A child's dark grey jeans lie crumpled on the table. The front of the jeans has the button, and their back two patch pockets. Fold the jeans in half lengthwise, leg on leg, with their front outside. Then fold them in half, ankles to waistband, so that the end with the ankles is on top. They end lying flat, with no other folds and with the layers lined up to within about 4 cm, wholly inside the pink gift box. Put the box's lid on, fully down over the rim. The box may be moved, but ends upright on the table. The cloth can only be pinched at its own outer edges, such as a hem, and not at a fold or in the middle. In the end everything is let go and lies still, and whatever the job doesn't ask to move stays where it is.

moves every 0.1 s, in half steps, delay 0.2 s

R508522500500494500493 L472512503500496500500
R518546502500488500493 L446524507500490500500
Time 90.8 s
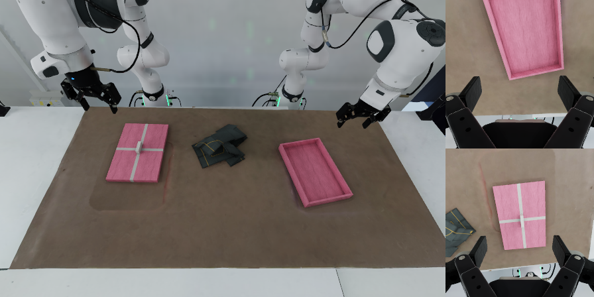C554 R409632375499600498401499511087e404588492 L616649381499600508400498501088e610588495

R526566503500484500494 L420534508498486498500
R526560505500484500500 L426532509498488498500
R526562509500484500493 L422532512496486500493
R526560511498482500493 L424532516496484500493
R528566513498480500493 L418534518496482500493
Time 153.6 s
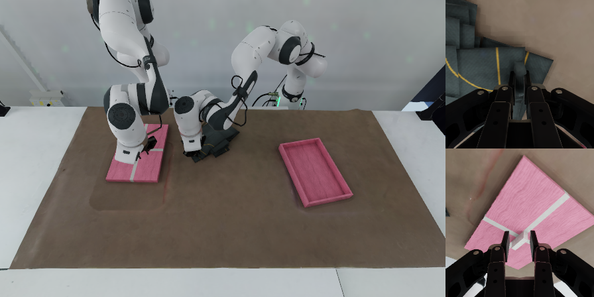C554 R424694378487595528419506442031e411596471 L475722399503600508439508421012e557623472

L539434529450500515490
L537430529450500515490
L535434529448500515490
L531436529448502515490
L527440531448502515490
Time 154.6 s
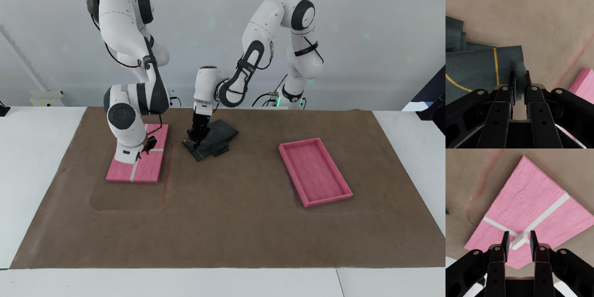C554 R424694378487595528419506442031e411596471 L475710400483585449438451438012e567601493

L514474522494502506490
L518476512498500506490
L518478510498500506490
L516478514500500506490
L514480518
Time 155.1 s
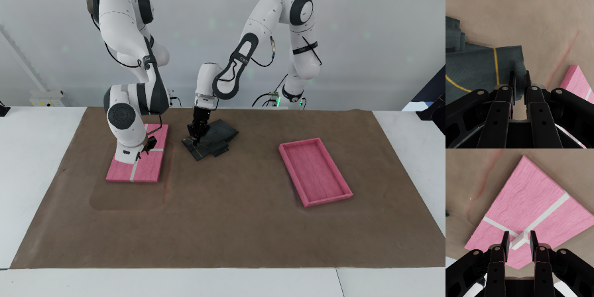C554 R424694378487595528419506442031e411596471 L474708402481576438439441446012e567600499

L510482518
L508488512
L504494506
hold
L498504496
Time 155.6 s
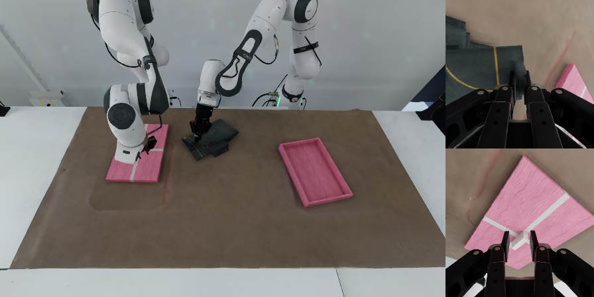C554 R424694378487595528419506442031e411596471 L476705404479576438441440446012e570598499

L496504494
L496504494
L496504494
L496504494
L496504494
L496504494
L496504494
L494502494
L494500494
L494498494
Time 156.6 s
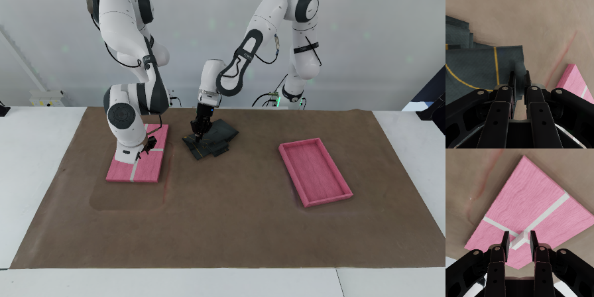C554 R424694378487595528419506442031e411596471 L477705405479576439441440446012e571597499

L496498496
hold
hold
hold
hold
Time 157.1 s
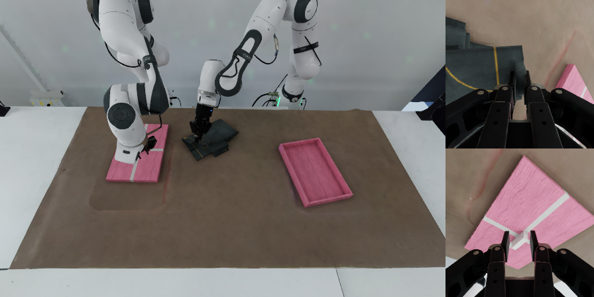C554 R424694378487595528419506442031e411596471 L476705404479576438441440446012e570598499

R530502503502498504500 L500502500
R560504507504498508500
R586506508508498510500 L500504500
R574506501506500510500
R576512494506500512500 L500504500
R574518487506500514500 L500504500
R580522486508500516500 L500504500e488504514
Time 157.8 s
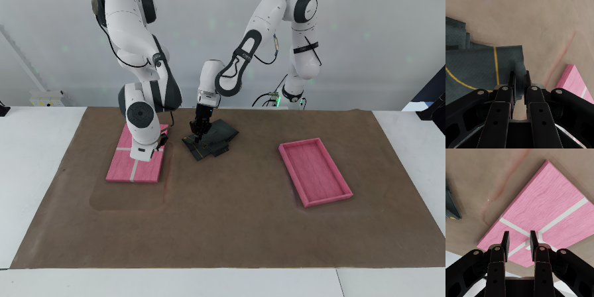C554 R434693381485594530420506440031e413596471 L476705404479576438441440446012e570598499

R566520483506500514500 L500504500e486504516
R570524481506500514500 L498506502
R574526481506502514500 L496508508
R582526484508502514500 L498510508
R564524481506500512500 L500506504
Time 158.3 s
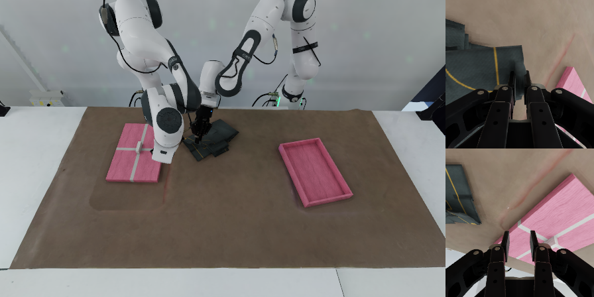C554 R449695384479591535420504440031e420601466 L476705403480575437441439446012e568599501

R568530481506500512500 L502504502
R570534483504500512500 L502504502
R564532483504500512500 L502504504e490504516
R570540485504500510500 L500506504e488504518
R572546485502500510500 L502508506
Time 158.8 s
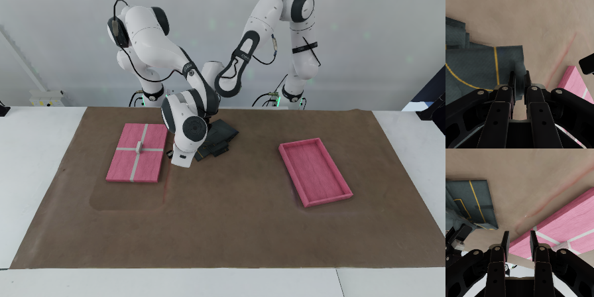C554 R461698385475589538420503440031e425606460 L476706403480575437441440446012e567599501

R564556499502502508500 L502510508
R556562515500502508500 L504508508
R535570533500502506500 L506504506
R521570538 L506502504
R509560532 L506502504e496500516
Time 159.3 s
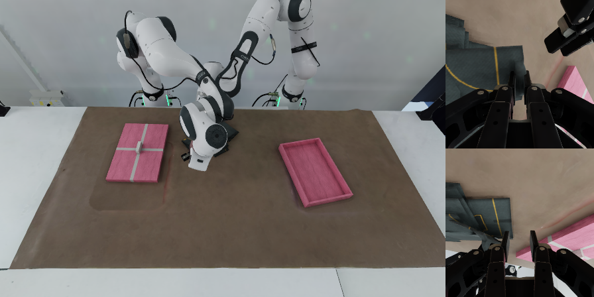C554 R474705388471586541420502440031e432613456 L476707403480575437442439446012e565600503

R497558526 L506504506e494502516
R492550520 L506504506
R490544518 L504504506
R492536514
R492532510
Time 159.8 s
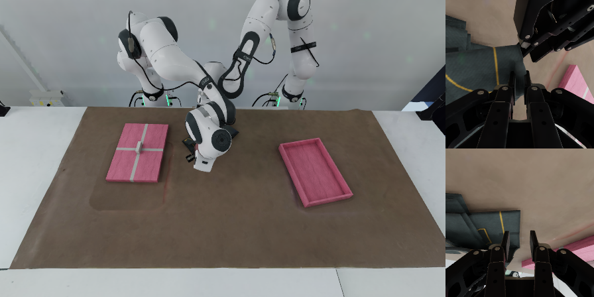C554 R475715393470586541421501439031e433614456 L476707404479576438441440446012e565600505

R492528506
R492526506 L502498496
R490526506 L504498494
R490528508 L504498494e492504510
R488530508 L504498494e492504510
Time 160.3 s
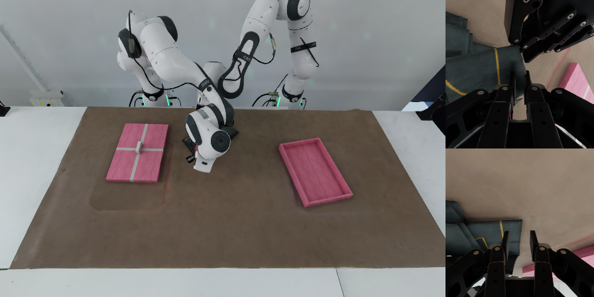C554 R475719394470586541421501439031e433613456 L476707405479576438441440446012e564600505

R488530508 L502498494
R488526508 L502500494
R488522506 L500498494
R488520506 L500496494
R486520506 L500494494
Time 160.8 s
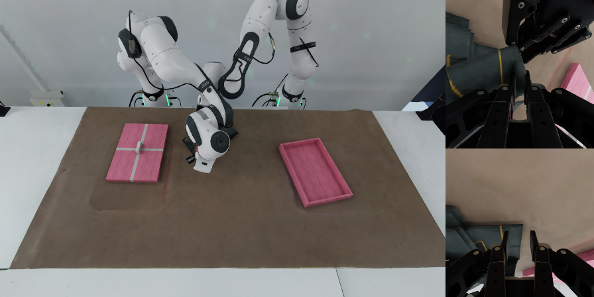C554 R475721395470587540421501439031e433613456 L476708405479576439440440446012e564601506

R486518506500502502469 L500494494
R488516506500500502469 L500492494
R488514506500500502470 L502492494
R488514506502500502485 L506494492
R486514506502500502488 L506496494
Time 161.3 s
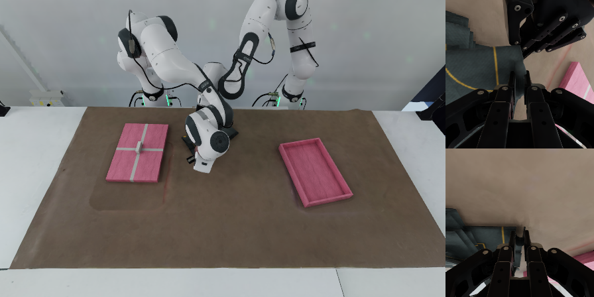C554 R475722395471587540420501440013e433613456 L475708405478576439441440446012e563601507

R486512506502500504488 L506498496
R486512506502500504488 L504498496
R486512508 L504498496
R486512508 L504498496
R484512508 L504498498
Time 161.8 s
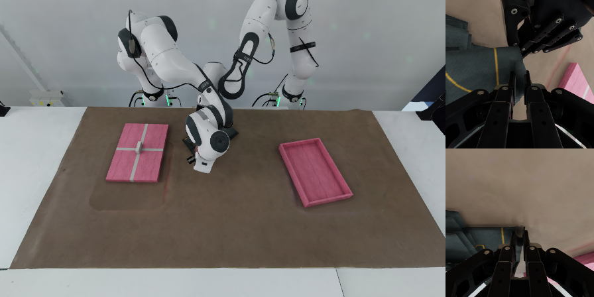C554 R475722395471587539420501440012e433613456 L476708404478576438441440447012e563601507

R484512508 L504498498
R484512508 L504498498
R484512508 L504498498
R484512508 L504498498
R484512508 L504498498
R484512508 L504498498
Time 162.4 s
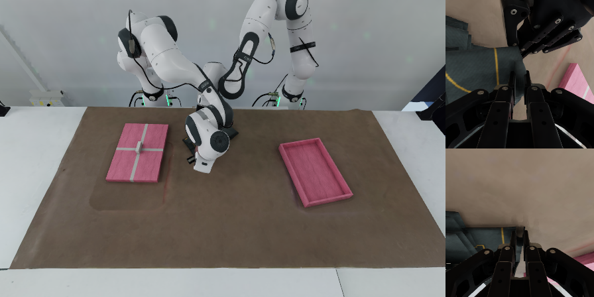C554 R476722394471587539420500440012e433613456 L476707404479576438441440447012e563601507

R484512508 L504498498
R484512508
R484512508
R484512508
R484512508
R484512508
R484512508
R484512508
R488496510502502502490 L508484504500504502490
R490480510500502502490 L512470508500508504490
R494462514498504500490 L518454514500512508490
R498450518498506498490 L524444522502514510490
R501442526498508496490 L531438533504516512490
R503438532500510496490 L537436541506516512490
R507434538502512494490 L541434545510514512490
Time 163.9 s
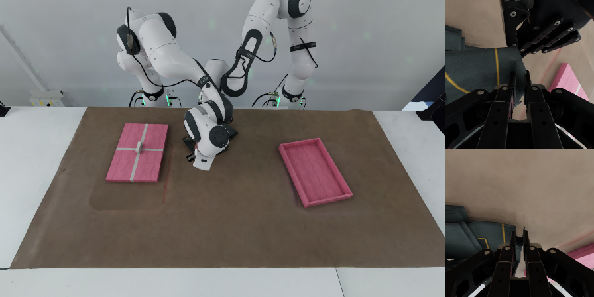C554 R476717393473589536419499441012e432610459 L477702403475574437441437450012e567599507

R509430542502512492490 L543434549512512512490
R511424542504512490490 L547434551514510512490
R511418544504514490490 L551432555514508512490
R513408546504516488490 L557428559516506512490
R515398548504516486490 L561424561518504514490
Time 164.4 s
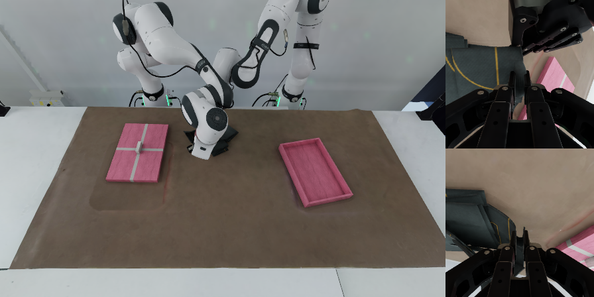C554 R479705394478592533416500445012e429605464 L481690406468573440441435453012e581592505

R515390550502518484490 L567418565520504516490
R513382552502518482490 L573414569522504516490
R511374552502520482490 L579412574520504514490
R509370550502522482490 L585408574518504512490
R519368550500524480490 L579398574514506514490
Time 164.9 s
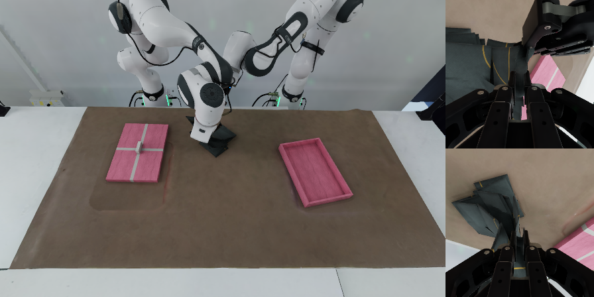C554 R486687400491594532411507455012e425598473 L490674412463576447444436447012e612589494

R533372545498526480490 L560384583512508518490
R541378543496526482490 L552380587510508518490
R543382541496528482490 L550378587508506516490
R543382539494532484490 L552378583506502514490
R543382539492534484490 L554378581506498514490
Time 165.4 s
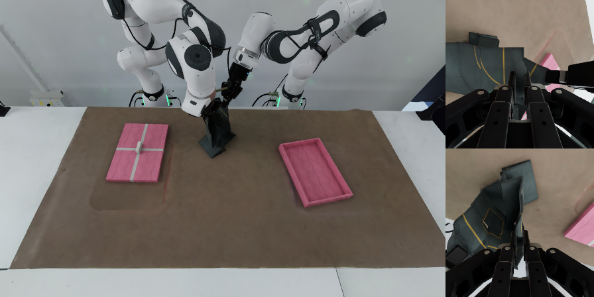C554 R489665408504595530406514468011e419591485 L506660418463580453446440441012e639595490

R543378541492538484490 L558376577506496514490
R543378543490542484490 L561374573504494512490
R543378543490544484490 L563372567504492510490
R543380541488544482490 L563368563502490510490
R545384541490546482490 L563368559502490510490
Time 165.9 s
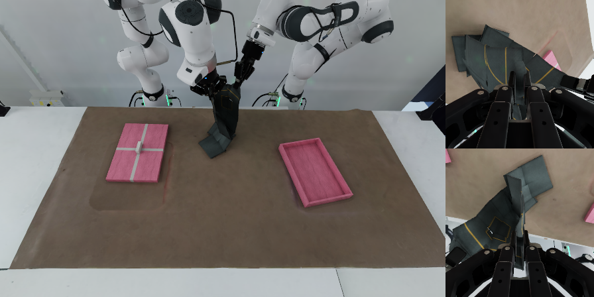C554 R494645414516596522402518489011e415588495 L517644428463583458449444434012e654602493

R545386541490546484490 L561370555500492508490
R545390541492544486490 L561374553498494508490
R547392541494542486490 L559376549498494508490
R549392541496540486490 L557380547496496508490
R549390539498540488490 L557384545496498506490
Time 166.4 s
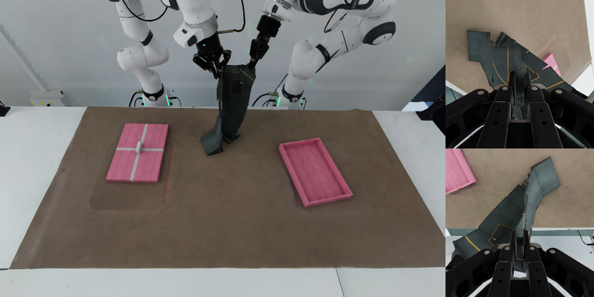C554 R499627421524597509404523516011e411586506 L530626435466585460453448429012e661606497

R551390539500538488490 L555386545494498506490
R549392539500538488490 L553388545494498506490
R545394543502538490490 L553390543494498506490
R541396543502536492490 L551390543494498506490
R539398545502536492490 L551392541494498506490
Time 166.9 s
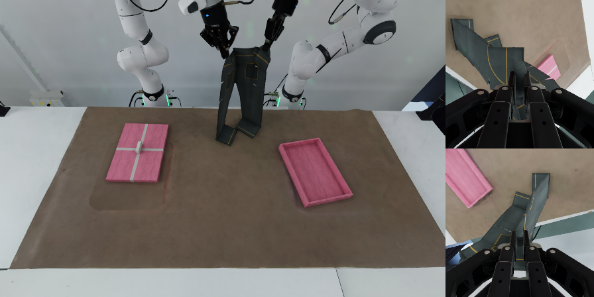C554 R506611429529596499413527541011e410586511 L541611440468587462452451428012e663607500

R537400543502536492490 L551394541494496506490
R533404541502536494490 L549396539494496506490
R531408539502536496490 L547398539494496506490
R524428524502526496490 L529420533494496508490
R518450508500514498490 L511440528492496508490
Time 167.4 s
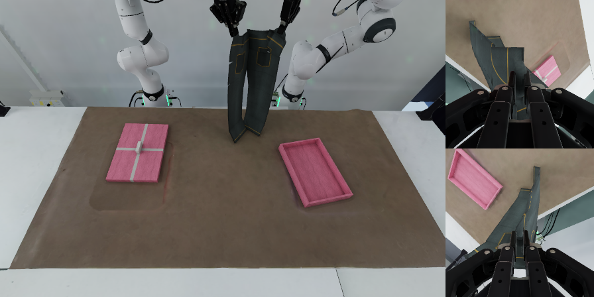C554 R513597438533594494427529561011e411586512 L552598444469588464451453427012e663607502

R512468492 L496458524492496506490
R508478484 L490468522492496506490
R510480486 L490470522492494506490
R508478488 L490468522490494506490
R510476490 L490472518492494506490
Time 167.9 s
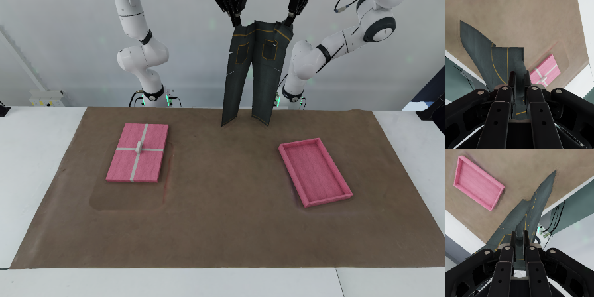C554 R514592442532594492433529568011e411586512 L556592445468588464451453427012e663606503

R508474496 L492478512494494506490
R506476500 L492488502498494504490
R502482504 L492496498
R500490504 L494500496
R498498504 L496502498
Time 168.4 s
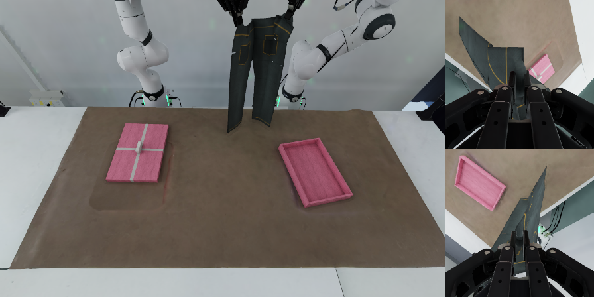C554 R515590440532594492432529568011e413586509 L555589448468586460453449429012e663606505

R498502502
R496504500
R496504500
R496504500
R496504500
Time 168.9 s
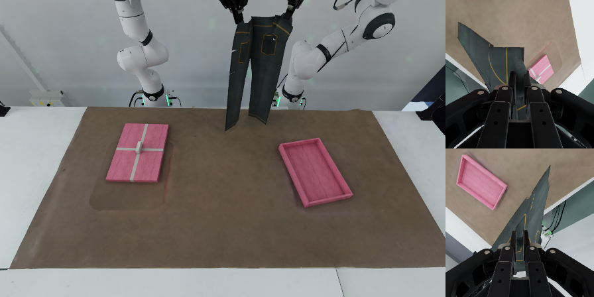C554 R516589440533594492432530567011e413586509 L555589447468586460454449427012e663605506

R496504500
R496504500
R496504500
R498504500
R498502500
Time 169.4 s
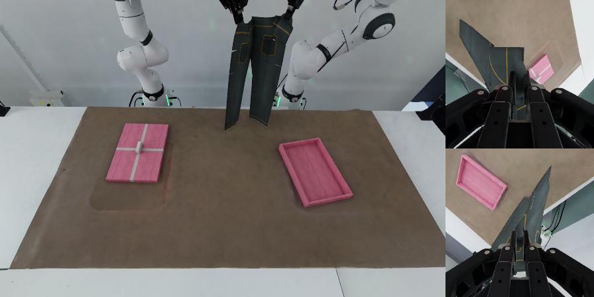C554 R516589440533594492432529567011e413586509 L555589447468586460454449427012e663605505

hold
hold
hold
hold
hold
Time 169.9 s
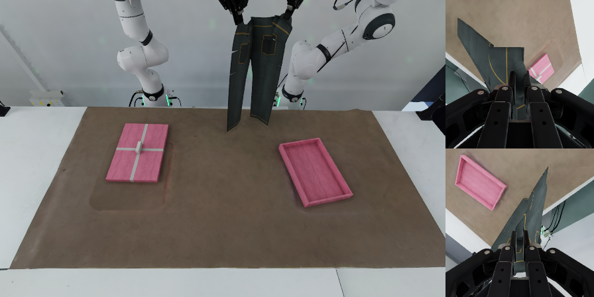C554 R516589440532594492432529568011e413586509 L554589447467586461454449427012e663605505

hold
hold
hold
hold
hold
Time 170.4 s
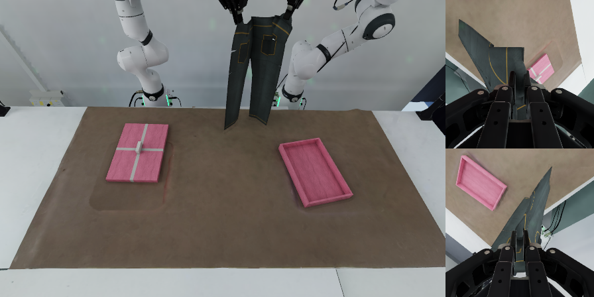C554 R515589440533594491432530568011e413586509 L554589447467586461454449427012e663605505

hold
hold
hold
hold
hold
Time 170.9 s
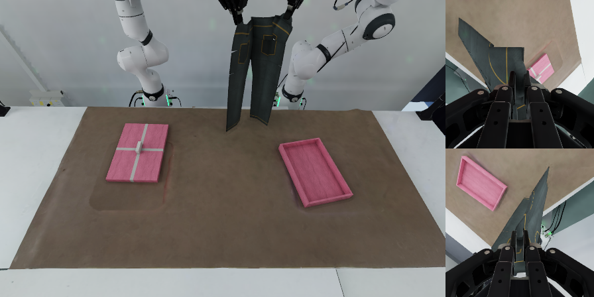C554 R515589440533594491433530568011e413586509 L555589447467586461454449427012e663605505

hold
hold
hold
hold
hold
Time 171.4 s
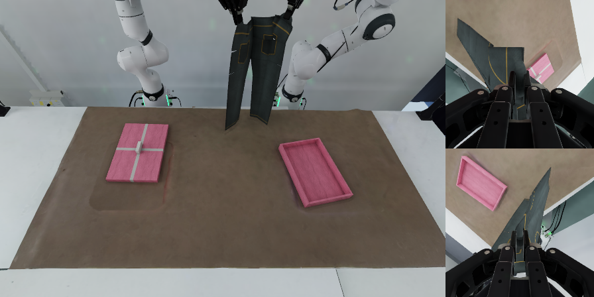C554 R515589440533594491433530568011e413586509 L555589447467586461454449428012e663605505

hold
hold
hold
hold
hold
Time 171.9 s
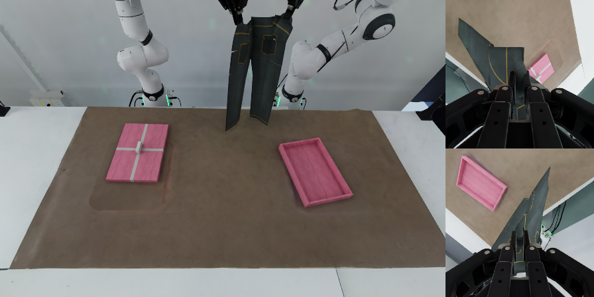C554 R515589440533594491433530568011e413586509 L555589447467586461454449427012e663605505

hold
hold
hold
hold
hold
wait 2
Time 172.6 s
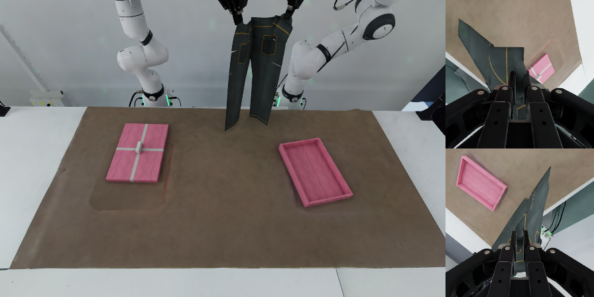C554 R515589440533594491432530567011e413586509 L555589447467586461453449427012e663606505

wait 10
R518498504498486496490 L514500502498514500490
R536498507494474492490 L528500505496526500490
R558498509492464488490 L542500507496536500490
R572502511492458486490 L554502511496542502490
R584508512494458484490 L558506513498544502490
R592510512494458484490 L558506515498546502490
R598512514494458482490 L558508517498544504490
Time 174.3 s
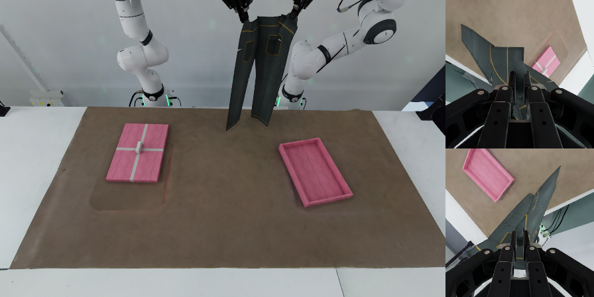C554 R521588441539592491424537553011e414586509 L560588448462585464441448438012e667610503

R602510516494458482490 L556506519498544504490
R608508518492460480490 L558504521498542504490
R612508518492460480490 L560504525498542504490
R588506518496470484490 L544502523500532504490
R590506518496472484490 L542500525502530504490
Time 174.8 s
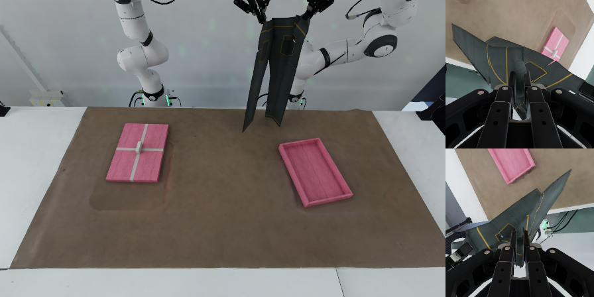C554 R537588442550587495418549529011e416587505 L572589449453584473428446457012e675621496

R596502518496472482490 L543498529502532504490
R592500518496474482490 L539498529502530504490
R600500520496474482490 L545494531504530506490
R606500520496474480490 L553492533504530506490
R598500518498476482490 L549488533504528506490
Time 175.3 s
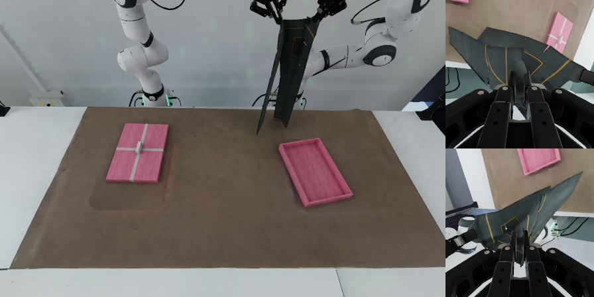C554 R551589444558581498419558512011e420588501 L581591450448583479422444472012e679629492

R604502518500480482490 L553486533504526508490
R608502518500482482490 L555484535504522508490
R592500518500486486490 L545484535504518508490
R596504518500486486490 L549484537504516508490
R600504516498486486490 L553484537502516508490
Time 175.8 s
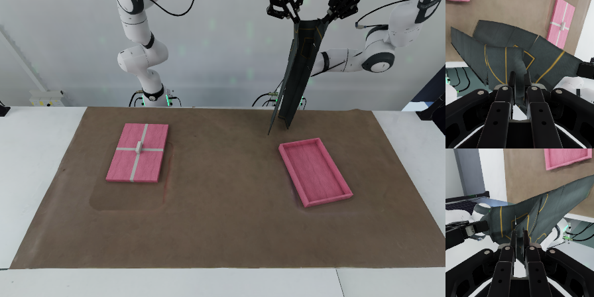C554 R566589447567574503426567500011e425590496 L590592451444581486421442482012e681636491

R584506512498490490490 L543482535502514506490
R586508510498492492490 L543482535502514506490e510504524
R582510510498494492490 L541482535502512506490e509500528
R580508510498494492490 L541482535502510504490
R566508509500496494490 L535482531502508504490
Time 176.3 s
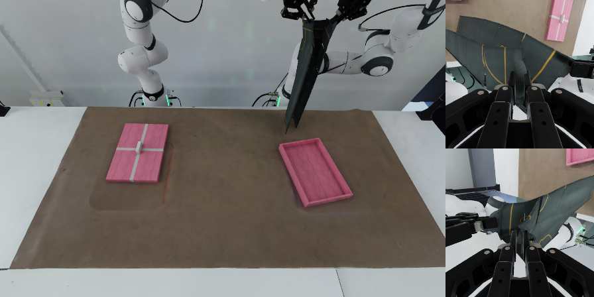C554 R579589449572569506431572495011e432593491 L597593452440579490421439488012e683641491

R560510509500496496490 L533482531502506502490
R554508509 L529482531
R552508509500498496490 L527484531e507488542
R550510511 L525482531502504502490e509486546
R548512511 L525482531
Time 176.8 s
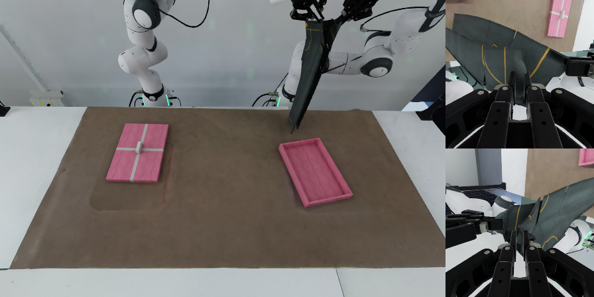C554 R586589449574566508434575493011e437596487 L602593453439579491422438490012e684642492

R546514511502500498490 L525484527
R546512511 L523484526
R544512511 L522484524504504504490
R538512511 L518484524504504504490e505488538
R534512511 L514484524504504504490e503486536
